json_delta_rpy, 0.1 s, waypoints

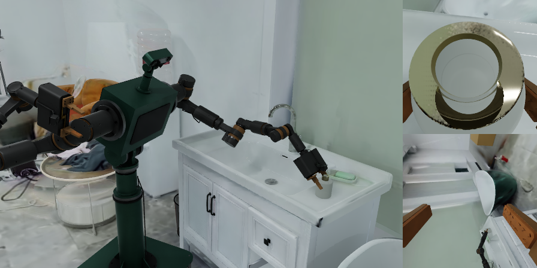R 261 -503 452, 96 0 -28, -27 2 -96, 72. L 868 248 57, 68 -19 -71, -27 -96 1, 65. Base. Camera 1107 -1296 819, -45 83 -34, 88 47 0

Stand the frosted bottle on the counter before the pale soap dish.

{"right": {"position": {"x": -0.1, "y": -0.2, "z": -0.1}, "rotation": {"roll": 0.1, "pitch": 0.1, "yaw": 0.0}}, "left": {"position": {"x": 0.0, "y": 0.7, "z": -0.3}, "rotation": {"roll": 0.1, "pitch": 0.0, "yaw": -0.1}, "grip": 0.85}, "base": {"forward": 0.0, "left": 0.0, "turn_left": 0.1}}
